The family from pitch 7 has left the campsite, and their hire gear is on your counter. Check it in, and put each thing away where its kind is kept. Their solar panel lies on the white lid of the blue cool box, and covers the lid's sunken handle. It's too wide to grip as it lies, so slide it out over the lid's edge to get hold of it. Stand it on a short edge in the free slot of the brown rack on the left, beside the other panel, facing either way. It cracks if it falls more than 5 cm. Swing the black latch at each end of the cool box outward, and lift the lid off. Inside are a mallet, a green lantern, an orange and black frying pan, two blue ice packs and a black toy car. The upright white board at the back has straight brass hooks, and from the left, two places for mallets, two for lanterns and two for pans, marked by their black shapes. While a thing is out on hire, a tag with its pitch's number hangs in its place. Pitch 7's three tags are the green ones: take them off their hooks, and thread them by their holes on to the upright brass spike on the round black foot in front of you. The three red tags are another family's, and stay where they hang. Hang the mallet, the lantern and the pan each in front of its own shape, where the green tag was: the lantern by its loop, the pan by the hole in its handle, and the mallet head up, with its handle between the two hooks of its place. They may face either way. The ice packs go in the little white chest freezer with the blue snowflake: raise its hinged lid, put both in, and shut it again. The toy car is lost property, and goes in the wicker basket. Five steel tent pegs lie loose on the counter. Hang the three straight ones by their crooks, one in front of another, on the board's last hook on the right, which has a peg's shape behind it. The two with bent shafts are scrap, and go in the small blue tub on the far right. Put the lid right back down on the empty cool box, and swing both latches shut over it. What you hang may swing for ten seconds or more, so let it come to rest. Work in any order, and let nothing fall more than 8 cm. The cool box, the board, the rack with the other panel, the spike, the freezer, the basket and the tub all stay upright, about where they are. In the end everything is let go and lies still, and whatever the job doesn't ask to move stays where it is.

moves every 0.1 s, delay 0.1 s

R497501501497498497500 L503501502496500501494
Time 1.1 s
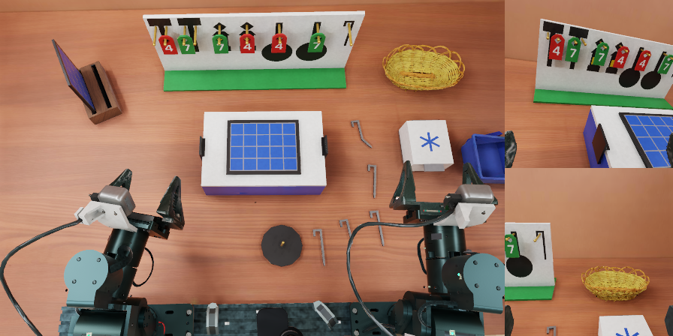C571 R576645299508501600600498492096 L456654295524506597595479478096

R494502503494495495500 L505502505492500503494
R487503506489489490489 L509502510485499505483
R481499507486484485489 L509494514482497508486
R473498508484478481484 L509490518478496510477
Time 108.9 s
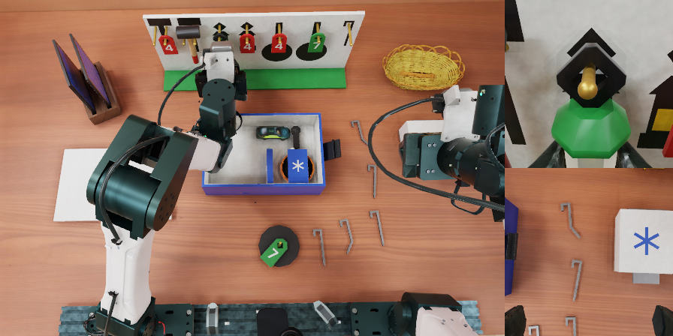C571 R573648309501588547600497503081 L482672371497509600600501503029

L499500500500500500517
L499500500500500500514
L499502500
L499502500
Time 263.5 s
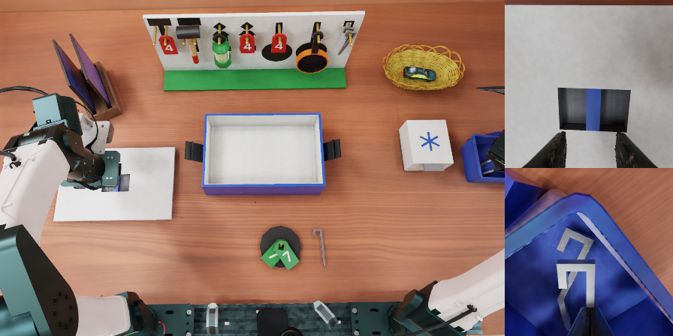C571 R633694317507600500577495436004 L424685305497599515600503501033

R505493506
R505493506
R505493505
R505493505
R504495504
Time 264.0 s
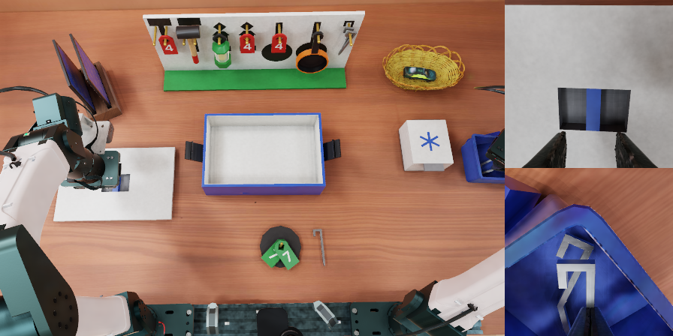C571 R633694318507600501576495436004 L424685305497599515600503501033

R502497502
R501498501
hold
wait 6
R500499500500500500518
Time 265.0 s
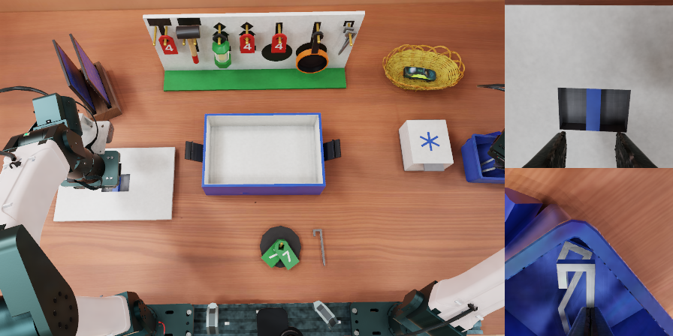C571 R634694318507600502576496435004 L424685305497599515600503501033

R500499500500500500518
R500499500500499500512
hold
hold
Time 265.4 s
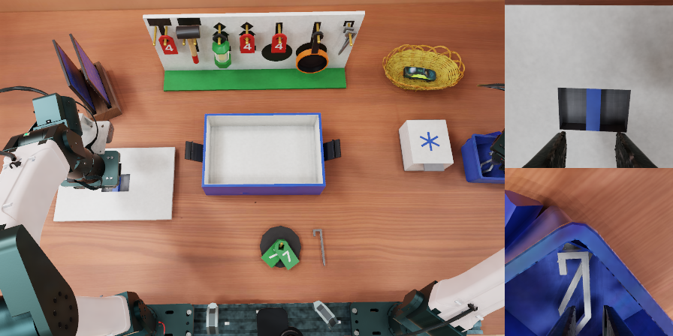C571 R634694318507600502576496435020 L424685305497599515600503501033

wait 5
R500491500502500499500
R500483500503500497500
R498467500507500495500
R496452500510499492500
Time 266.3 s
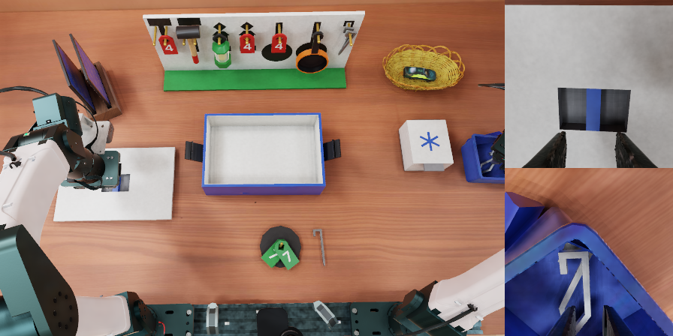C571 R634692319508600504576496435020 L424685305497599515600503501033

R485453494510497493500
R475464488507495495500
R458485478503491500500
R444499474500487503500
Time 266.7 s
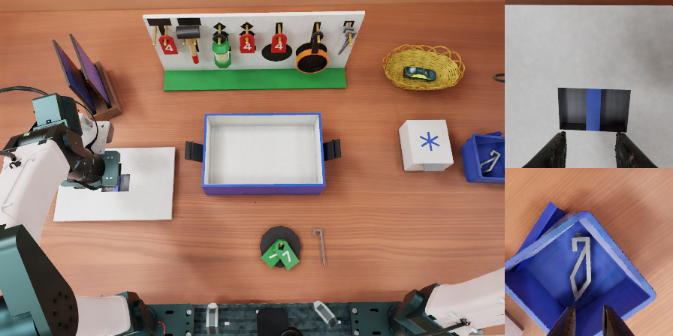C571 R632676316516597515576497436020 L424685305497599515600503501033

R432505472499484504500
R428504471499482504500
R427504470499482505500
R427505467499482505500
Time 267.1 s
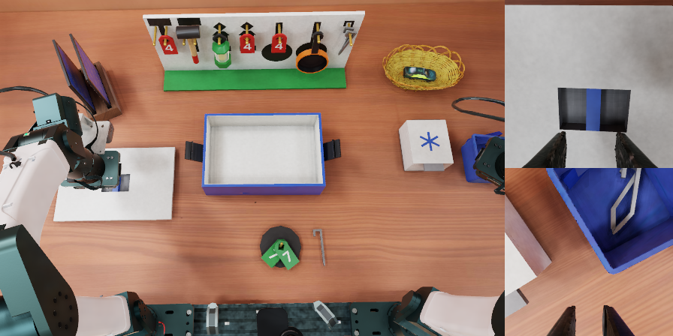C571 R612675307511598518586500449020 L424685305497599515600503501033

R427507466498483506500
R427508465498483506500
R428508465498484506500
R429508464498486506500
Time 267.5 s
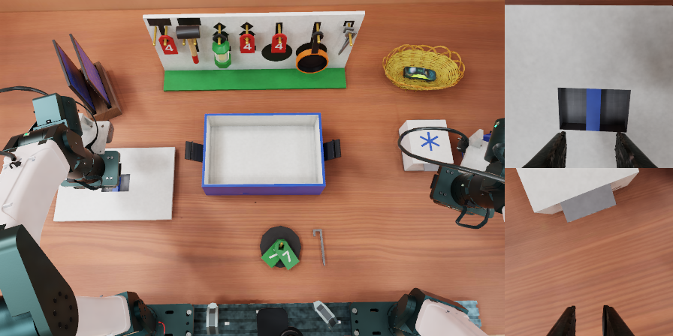C571 R588675296503598519595503469020 L424685305497599515600503501033

R430508463497488506505
R431509462497489506505
R433510461496491506500
R436510461495493506500
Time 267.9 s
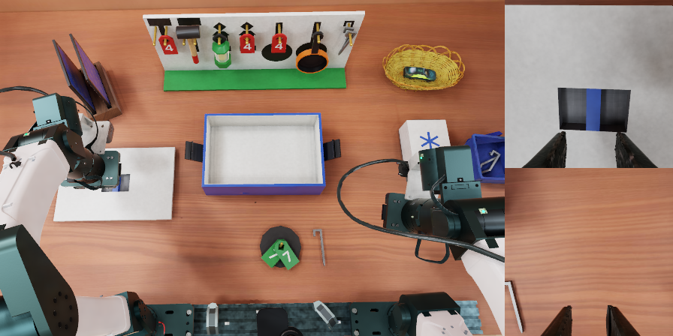C571 R563675285493598519599509493025 L424685305497599515600503501033

R442511462494495504500
R448512464494497503500
R465520474494501498500
R479529483493504494500
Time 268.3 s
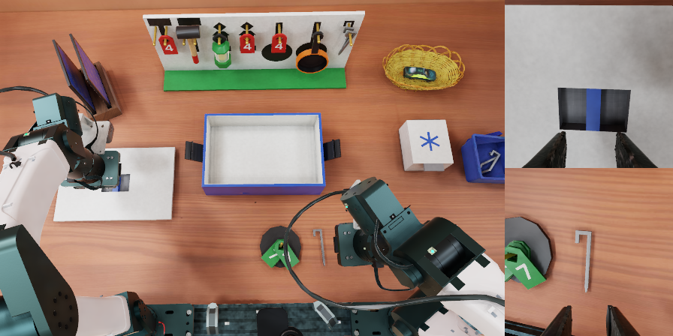C571 R540675273482597514598517511025 L424685305497599515600503501033

R495535490492506491500
R504535493492506489500
R508524496496504492500
R508516496498503494500
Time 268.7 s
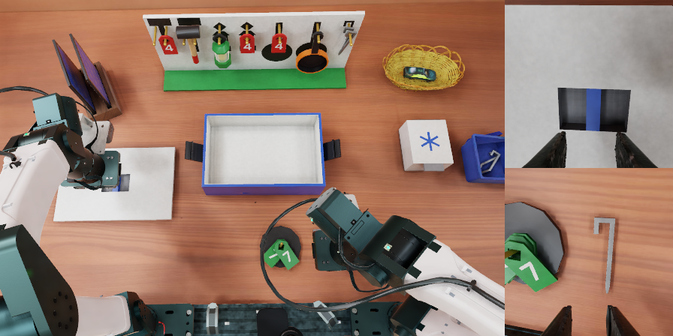C571 R535683270487599506599512507025 L424685305497599515600503501033

R507511497500502495500
R507510497500502495500
R507510497500501495500
R507510496500501495500
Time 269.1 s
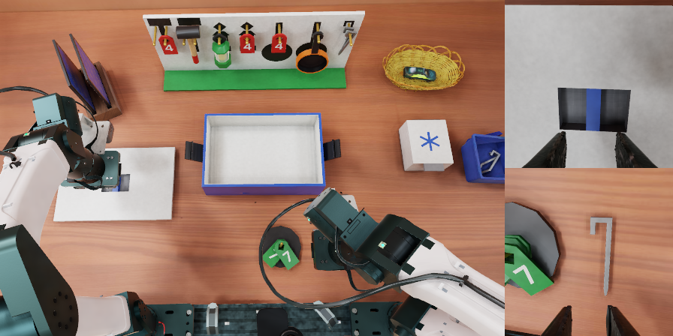C571 R535684270489599506599511506025 L424685305497599515600503501033

R506508497500501496500
R504504499
R502502500
hold
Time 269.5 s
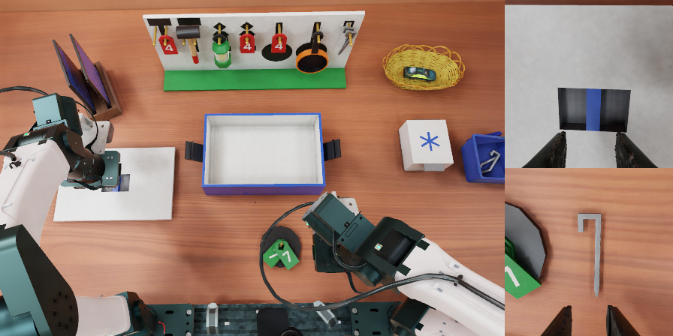C571 R537686270492600506600508505025 L424685305497599515600503501033

hold
hold
hold
R500508499498499499500
R500517499496499497500
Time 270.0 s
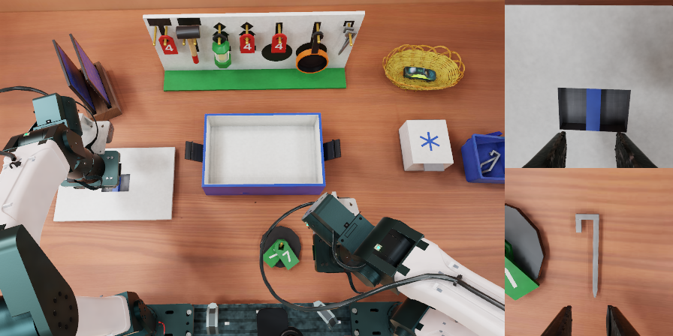C571 R537687270493600506600507505025 L424685305497599515600503501033

R502522497494499495500
R502520497494499495500
R501516497495499496500
R501512498496499497500
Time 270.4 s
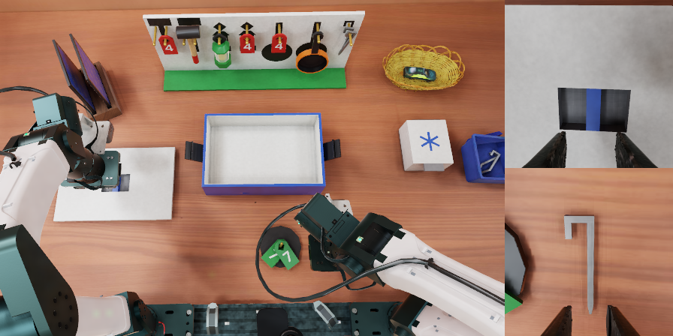C571 R537693270498600501600502504025 L424685305497599515600503501033

R501508498497499498500
R500507499
R499508499498499499500
R500509499497499498500
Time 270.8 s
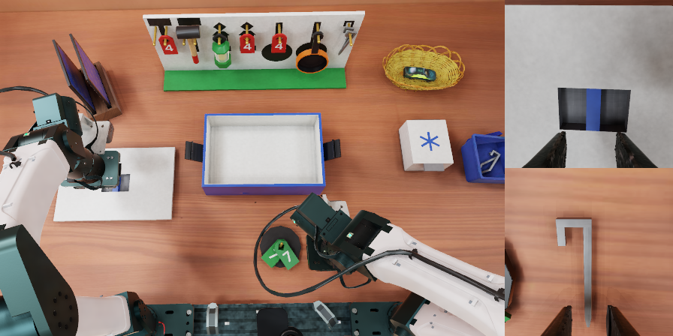C571 R537697270501600499600499504025 L424685305497599515600503501033

R500509498497499497500
R500506499497499498500
R499503500
hold
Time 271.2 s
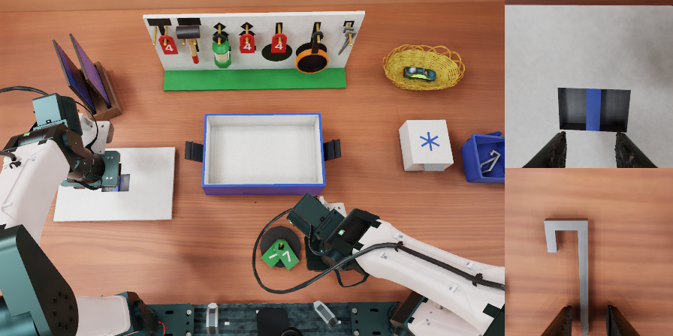C571 R538700269504600496600496505025 L424685305497599515600503501033

R498500501
hold
R498500501
hold
R498500501
R498500501
R498500501
R498500501
hold
R498500501
R498500501
R498500501499499501476
R498500501499499500476
R500500500499499500493
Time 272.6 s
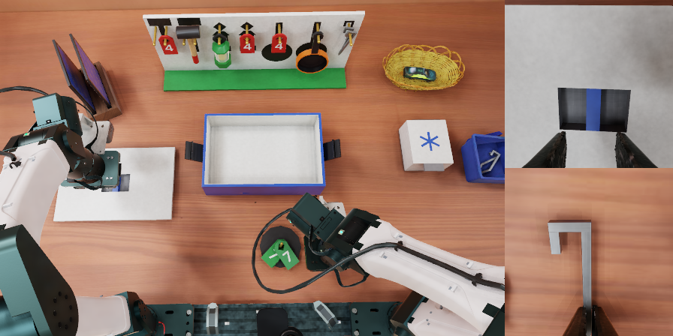C571 R537700269504600496600497505005 L424685305497599515600503501033

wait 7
R500492500501500502498
R500484500503500504498
R498465501508500510498
R495449503513500515498
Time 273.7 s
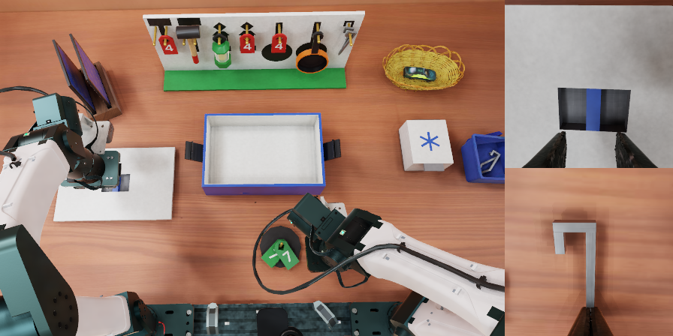C571 R538698268503600496600497505003 L424685305497599515600503501033

R495440508518500518498
R495437512519500518498
R498447529523501514498
R502458542526502509498
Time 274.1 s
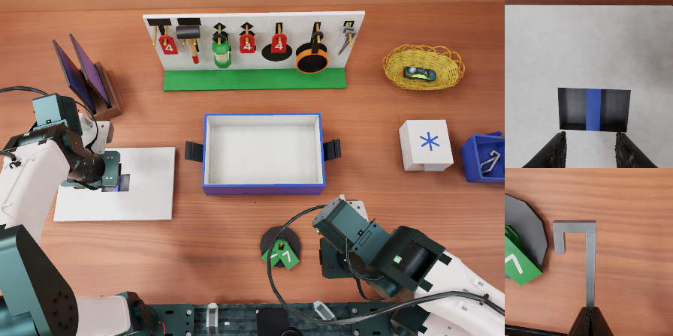C571 R539680269487598512599513506003 L424685305497599515600503501033

R509472559529503502498
R513477570533503498498
R518482575535503494498
R524490571533503490498
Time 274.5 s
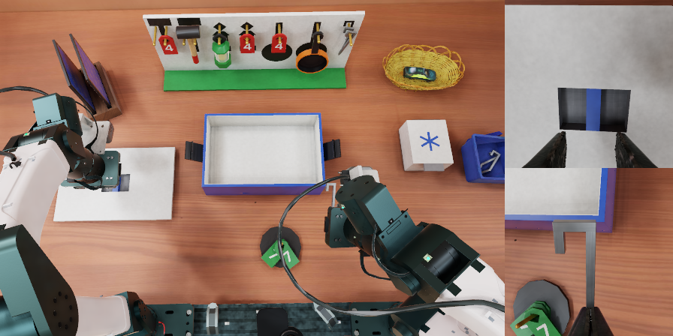C571 R538670289479587544598521506003 L424685305497599515600503501033

R527495568530504488498
R527496567529504488498
R526496565529505488498
R525498563527505488498
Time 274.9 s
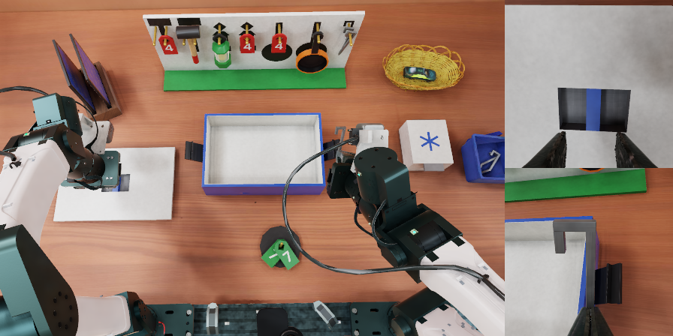C571 R542666316485563576599516506003 L424685305497599515600503501033

R524499562526505488498
R523500562526505488498
R522501558524505489498
R519500557522505490498
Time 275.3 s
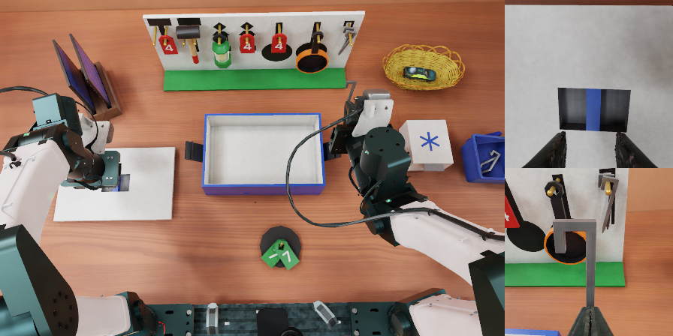C571 R548664339494532595600508504003 L424685305497599515600503501033

R513495554517504493498
R507494549512502495498
R504494538508500497498
R502493531506500499498
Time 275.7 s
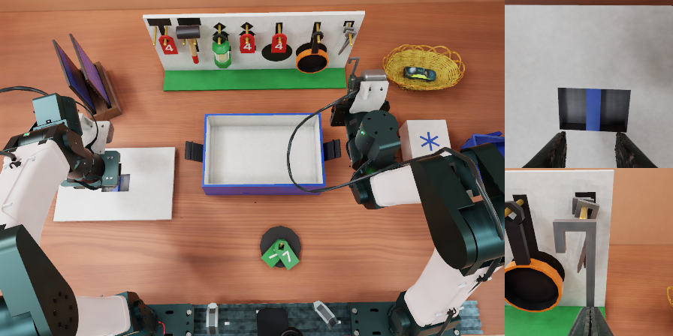C571 R551668356500516599600501500003 L424685305497599515600503501033

R500491519504499500498
R499489511504499500498
R500489506503498500498
R500490505503499500498
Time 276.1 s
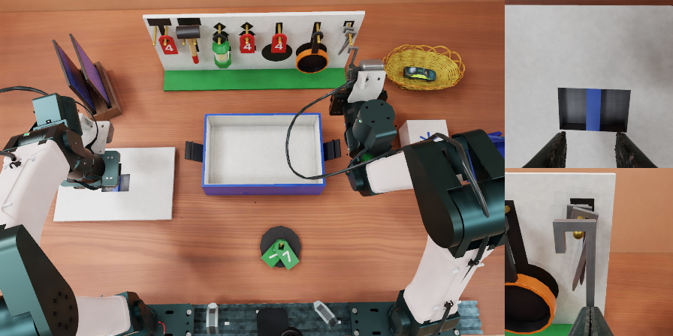C571 R551668361501514599600500499003 L424685305497599515600503501033

R501490505503499501498
R501490505503499501498
R500492504
R500494502
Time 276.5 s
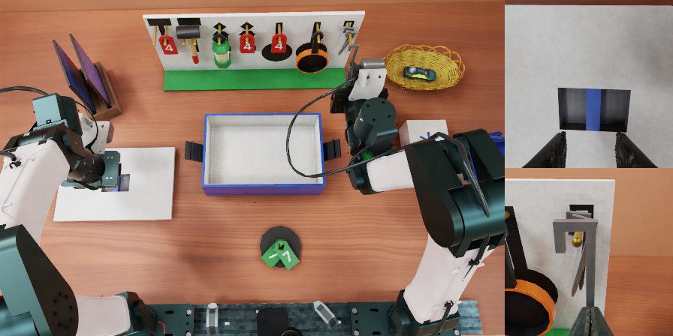C571 R552667362501513599600500499003 L424685305497599515600503501033

R499496501
R500497500
R500497500
R500497500
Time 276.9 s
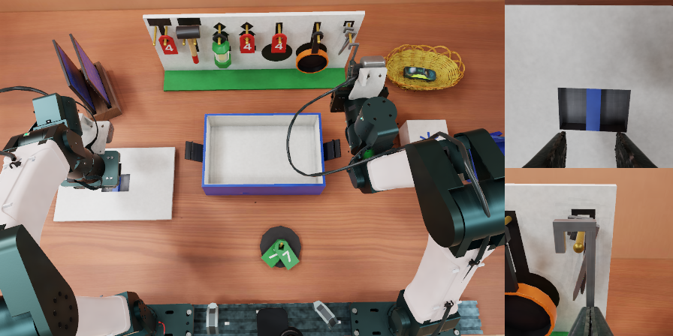C571 R551666362500512599600500500003 L424685305497599515600503501033

R501498500
R500498500
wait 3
R501500504
R501500507
R501502510
R500507510499501500498
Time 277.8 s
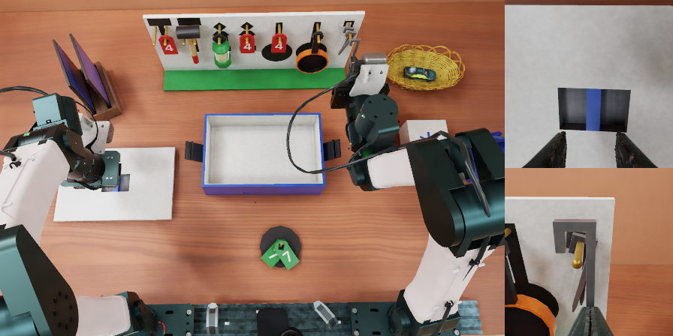C571 R552664363500510600600501500003 L424685305497599515600503501033

R500511510
R500512509498500499498
R500512507
R501513507
